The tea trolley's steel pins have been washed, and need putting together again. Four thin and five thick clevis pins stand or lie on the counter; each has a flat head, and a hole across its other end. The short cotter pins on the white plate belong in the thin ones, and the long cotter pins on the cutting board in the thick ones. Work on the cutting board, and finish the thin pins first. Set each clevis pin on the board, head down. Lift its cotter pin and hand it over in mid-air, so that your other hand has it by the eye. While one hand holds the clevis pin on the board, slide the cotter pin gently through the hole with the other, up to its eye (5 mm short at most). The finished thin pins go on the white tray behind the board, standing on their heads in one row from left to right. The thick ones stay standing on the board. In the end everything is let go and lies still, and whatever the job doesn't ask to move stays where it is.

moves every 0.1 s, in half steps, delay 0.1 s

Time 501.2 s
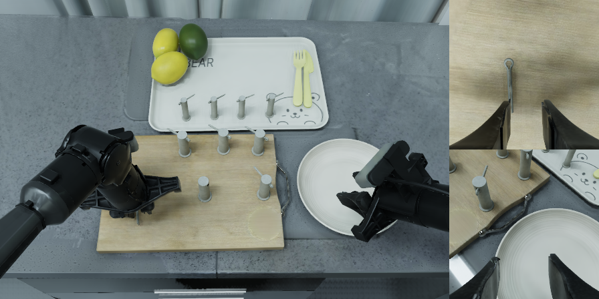C560 R550648318452571551567493574037 L466668317506600508599493515021

R485492513499504516500 L487502493498500506500
R487494509499504512500 L494498496
R490494505499502508500 L498496498
R494496500 L498496498
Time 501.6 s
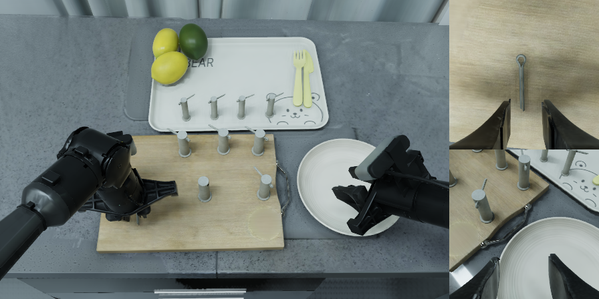C560 R549647319449568552569497572037 L464669316503600506599496515021

R496498498
R496498498
hold
hold
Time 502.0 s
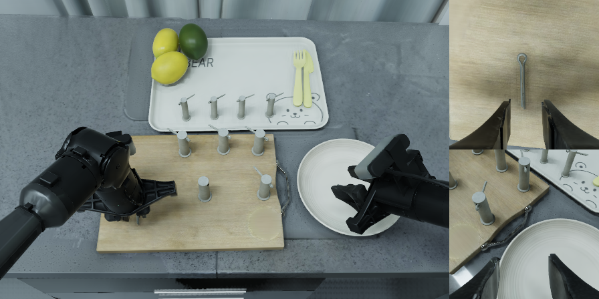C560 R548647320448568552570498572037 L464668316503600507599496515021

hold
hold
hold
L498506502498500500492
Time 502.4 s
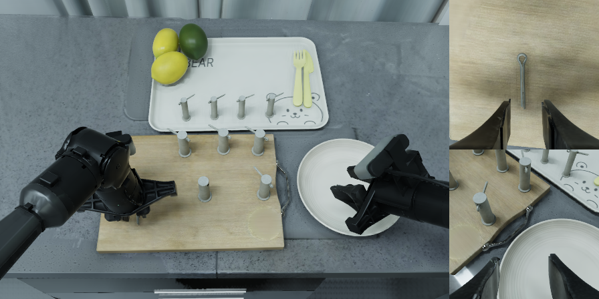C560 R548647320448568552570499572037 L464668316503600507599496515021

L496512506496500502492
L496516506
L497520508494502502500
L497520510494500502500
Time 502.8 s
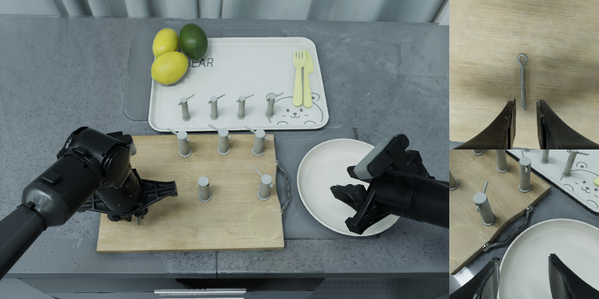C560 R548647320448568552570499572037 L464669316502600506599497515013

L495522510494500504500
L497518510
L499514510
L499512510
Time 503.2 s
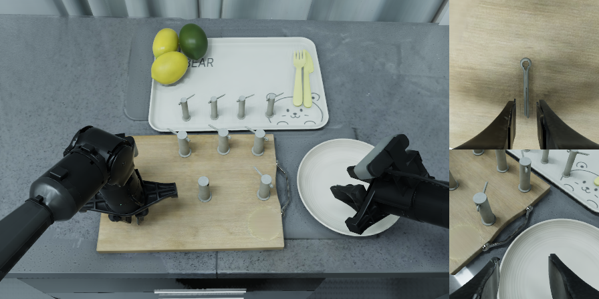C560 R548647320448568552570499572037 L463672316500600502599499515013

L499514510
L499516508
L499518508
L498518506
